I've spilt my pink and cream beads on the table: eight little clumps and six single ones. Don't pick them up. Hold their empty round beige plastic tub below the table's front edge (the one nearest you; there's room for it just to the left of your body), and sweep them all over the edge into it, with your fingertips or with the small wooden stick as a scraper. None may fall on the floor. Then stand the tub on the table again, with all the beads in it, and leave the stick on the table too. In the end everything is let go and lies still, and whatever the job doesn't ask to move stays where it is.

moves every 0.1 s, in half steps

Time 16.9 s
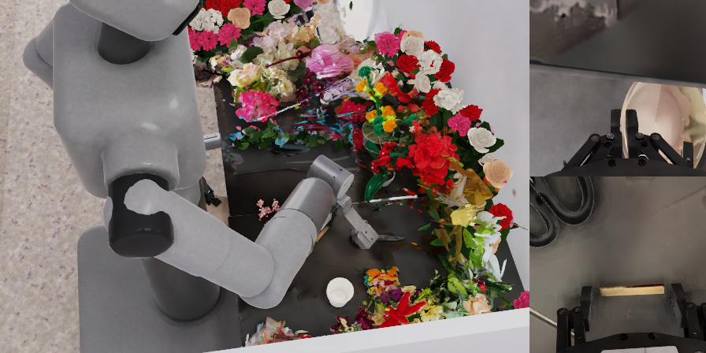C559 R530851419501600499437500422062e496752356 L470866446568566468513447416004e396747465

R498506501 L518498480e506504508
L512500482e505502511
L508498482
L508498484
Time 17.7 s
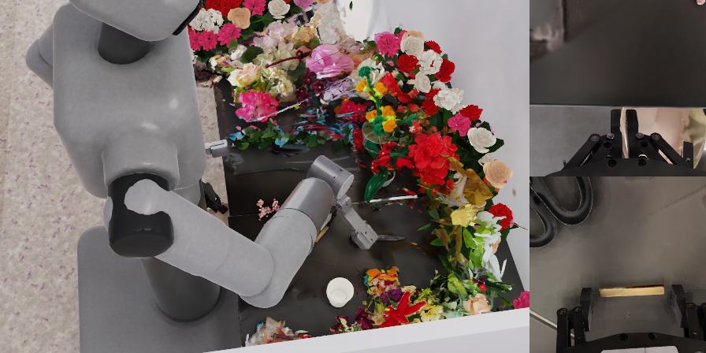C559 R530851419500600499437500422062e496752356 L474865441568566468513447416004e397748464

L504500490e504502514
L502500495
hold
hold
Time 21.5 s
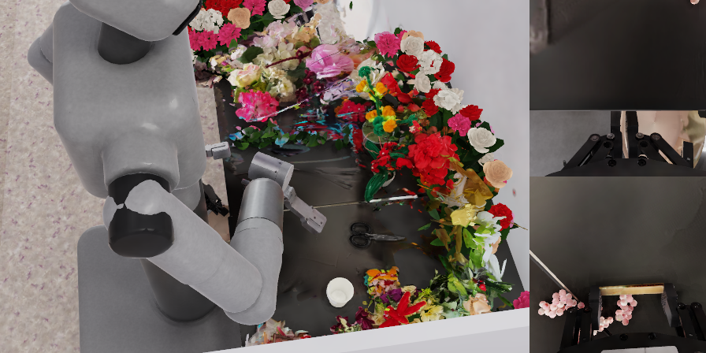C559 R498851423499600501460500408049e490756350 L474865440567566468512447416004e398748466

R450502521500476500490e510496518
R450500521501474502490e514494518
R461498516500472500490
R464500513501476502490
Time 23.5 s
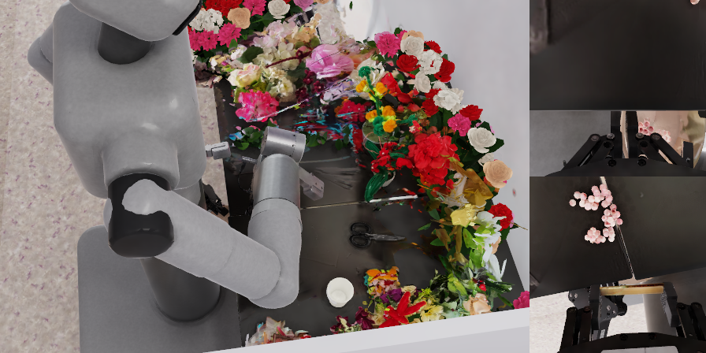C559 R491835432476597503488500401049e499750354 L474865440567566468512447416004e398748466

R523488503e498502496
Re491506499
hold
hold
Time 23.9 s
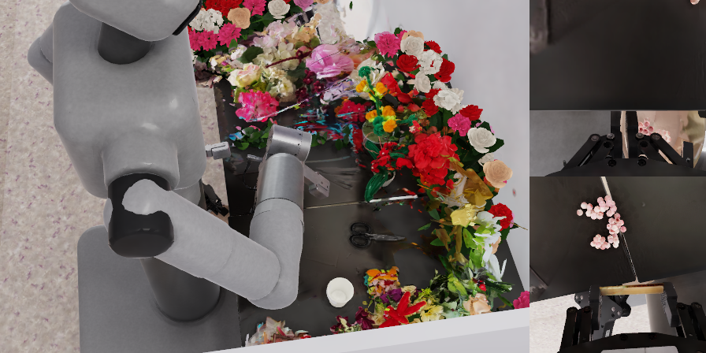C559 R493834432476597503487500401049e499750354 L474865440567566468512447416004e398748466

hold
R513510505500492496490
R526518511501486491490
R543528519500478485490
R550532522501472482490
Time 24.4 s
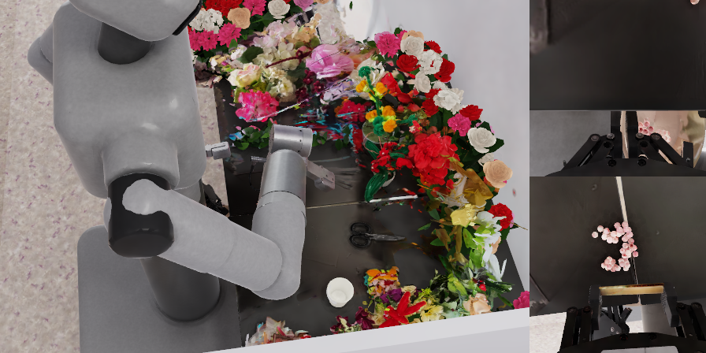C559 R498838435483599502500502400049e500749359 L474865440567566468512447416004e398748466

R555534523500472480490
R557534522499472481490
R548530521499474483490
R542526517499476483490
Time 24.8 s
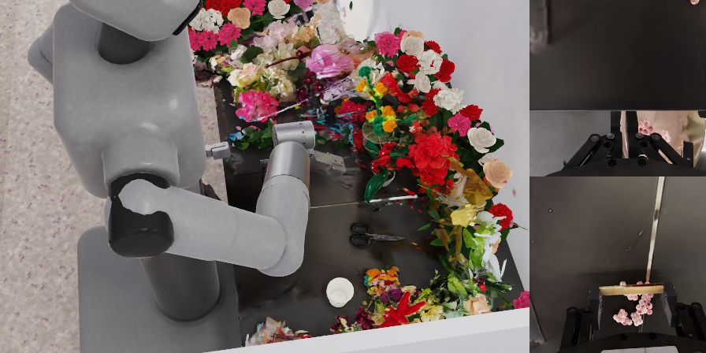C559 R508845439496600500520501402049e501747368 L474865440567566468512447416004e398748466

R525530509500486489490
R513534505
R502526499
R492514497
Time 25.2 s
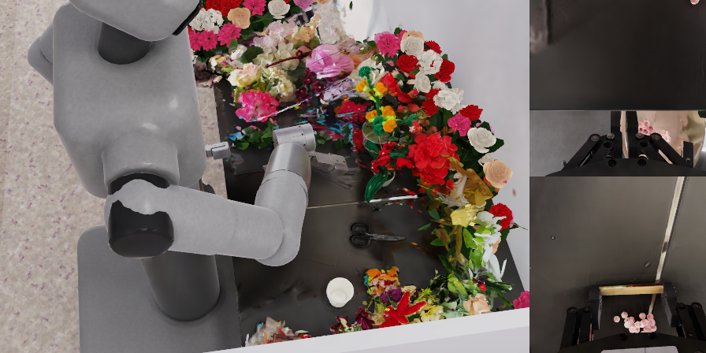C559 R511850440499600500524500403049e500746372 L474865440567566468512447416004e398748466

R479504496
R467502494499500503490
R461502490
R463502489
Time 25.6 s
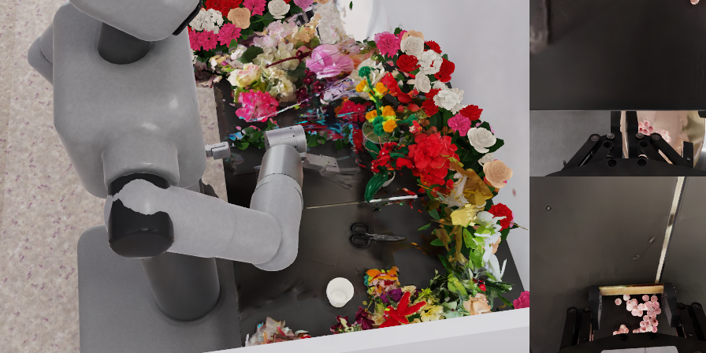C559 R505850439498600500524500403049e498748370 L474865440567566468512447416004e398748466

R461502490
R461502490
R461502490
R462502487
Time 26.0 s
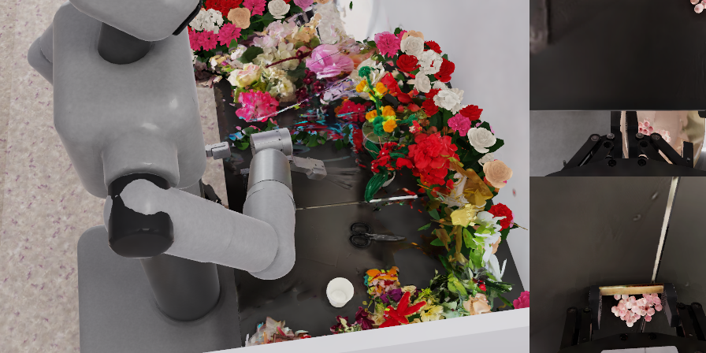C559 R499850438498600500523500403049e497750367 L474865440567566468512447416004e398748466

R460502488499500503490
R461502490
R461500490
R461500490
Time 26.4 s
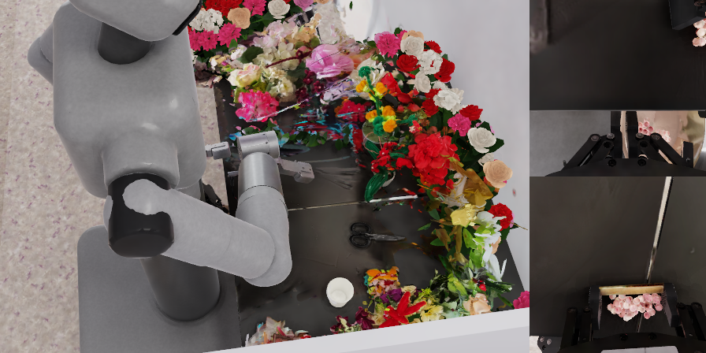C559 R490850436497600499523500403049e495752364 L474865440567566468512447416004e398748466

R461502490
R463502489499500503490
R460502488
R462500487500500504490
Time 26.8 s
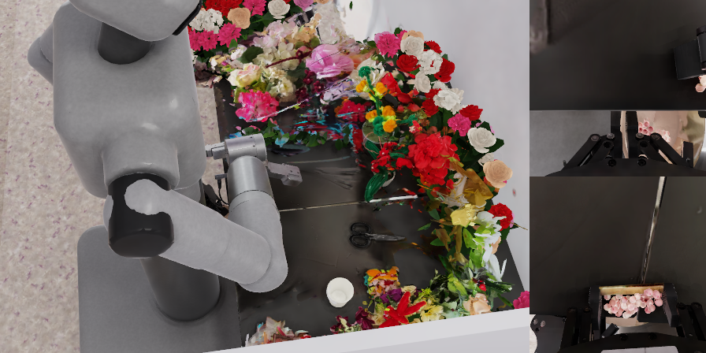C559 R483850434495600499523500403049e493753362 L474865440567566468512447416004e398748466

R460500488499498507490e500500496
R463502489497500508490e502500499
R468500491498498510490
R465498493498500512490
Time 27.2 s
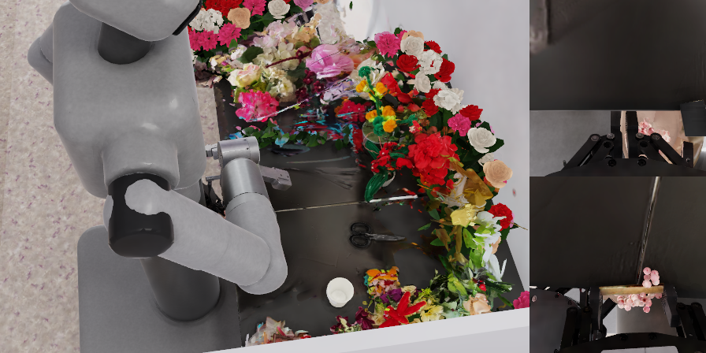C559 R475850432489599498524500403049e493753361 L474865440567566468512447416004e398748466

R485480495499502507490
R504460498499504503490
R534464503500518504490
R552476505501530508490
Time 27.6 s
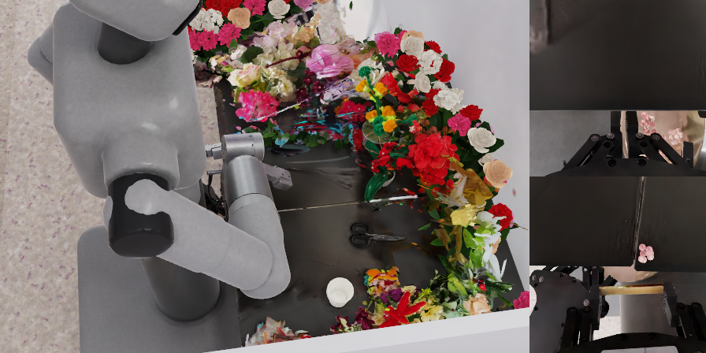C559 R476844432483599498516501401049e495753359 L474865440567566468512447416004e398748466

R570472501499536507490
R572460502499536507490
R569452504500532506490
R562452503500528506490
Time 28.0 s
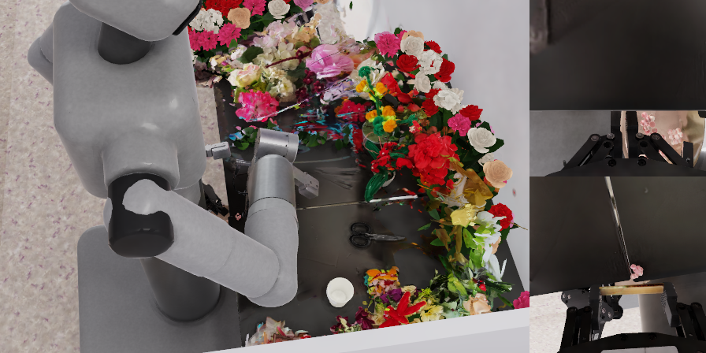C559 R487838432478597501494500400049e498751355 L474865440567566468512447416004e398748466

R538472504502516504490
R519490503e495504498
Re491506499
hold
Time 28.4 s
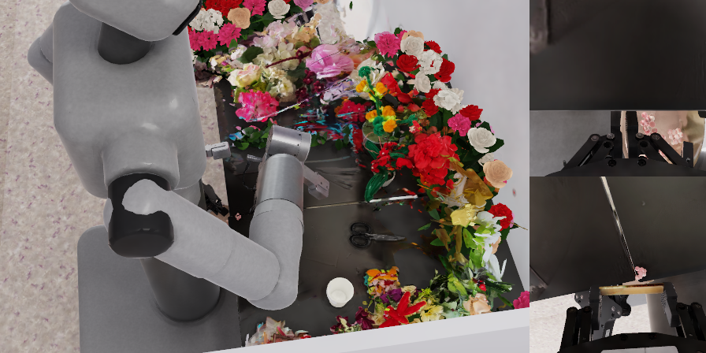C559 R492834432476597504487501401049e498751354 L474865440567566468512447416004e398748466

hold
hold
R491520495498500490490
R484542492496500480490
R469556489496498474490
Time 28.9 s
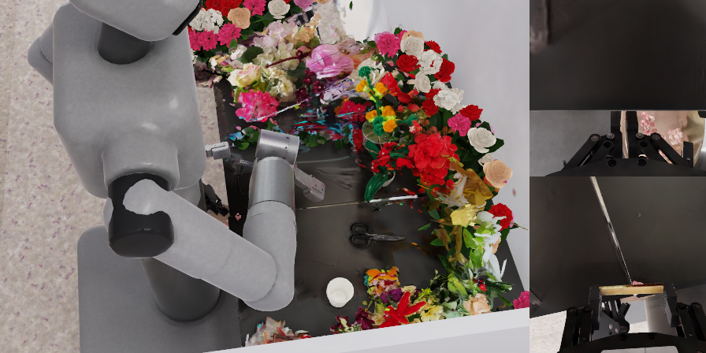C559 R492840431487599502486500401049e496752354 L474865440567566468512447416004e398748466

R468560491497498471490
R470554495498498484490
R477548497498498494490
R490530498
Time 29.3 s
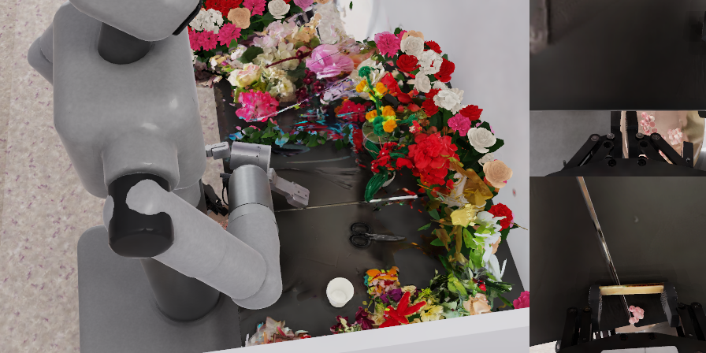C559 R488849430498600501487500401049e492755356 L474865440567566468512447416004e398748466

R488514498e506496508
R480504504501500502490e507496506
R478500505502498504490
R468498507500500506490
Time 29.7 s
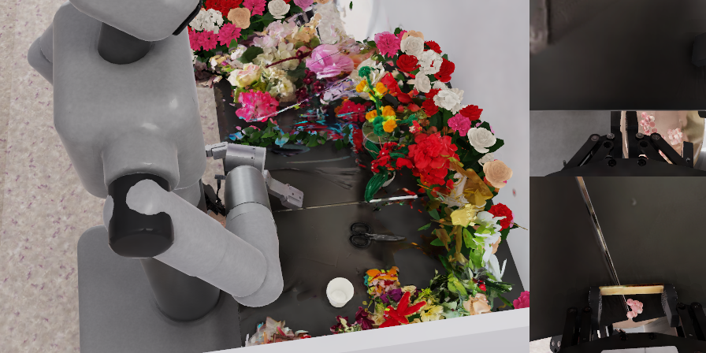C559 R484851430496600501487500401049e492755357 L474865440567566468512447416004e398748466

R464500506500500506490
R473500507502494506490
R482500503502488504490
R484500502500484504490
